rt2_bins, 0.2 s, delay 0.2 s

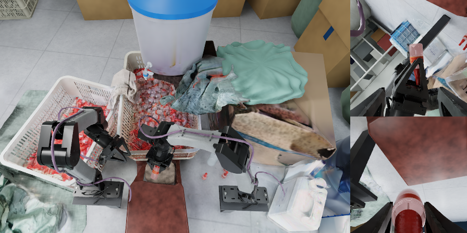R 80 67 451, -39 18 -90, -33 -94 -4, 30. L 112 195 501, -45 -77 -45, 74 -5 -67, 52. Camera -164 -1 1324, 50 0 -86, 3 -100 2

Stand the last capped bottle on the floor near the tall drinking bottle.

0 118 113 114 128 126 142 255 133 129 127 133 112 121 107
